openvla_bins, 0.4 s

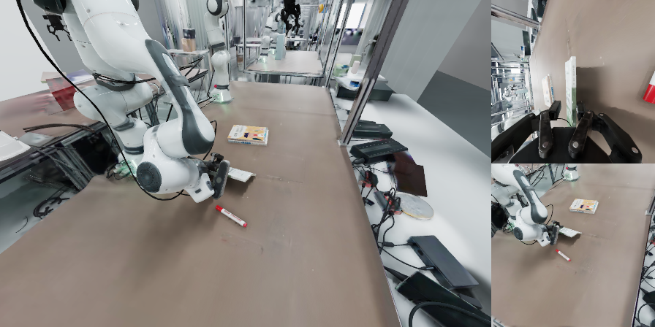R -94 30 718, 33 0 95, -24 97 8, 35. Camera 580, 0 -77 -64

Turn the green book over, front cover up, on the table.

125 155 142 110 123 135 218
